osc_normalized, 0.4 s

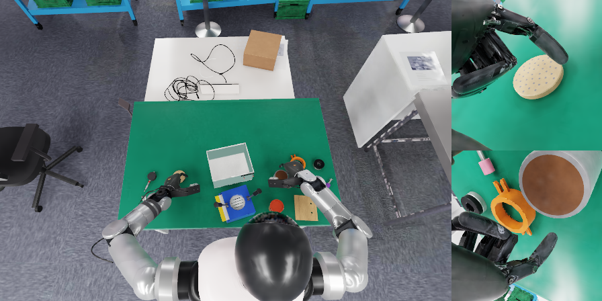R 440 -246 93, -1 9 -100, 99 15 1, 96, tips 36 91 145, 48 176 148, 30 99 79, 7 105 80, -18 110 73. L 426 269 59, -6 -29 -96, -96 -23 13, 81, tips 92 -94 126, 95 -159 139, 48 -91 76, 27 -99 79, 11 -103 74. Camera 51 53 1287, 42 0 -91, -4 -100 -2

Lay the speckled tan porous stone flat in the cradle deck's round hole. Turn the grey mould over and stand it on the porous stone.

[0.000, 0.000, 0.000, 0.000, 0.000, 0.000, -0.98, 0.000, 0.000, 0.000, 0.000, 0.000, 0.000, 0.000, 0.000, 0.000, 0.000, 0.000, 0.000, 0.000, 0.000, 0.000, 0.253, 0.251, -0.074, 0.668, -0.013, -0.074, -0.97, 0.014, 0.066, 0.021, 0.004, -0.050, -0.007, 0.000, 0.000, 0.000, 0.000, 0.000, 0.000, 0.000, 0.000, 0.000]
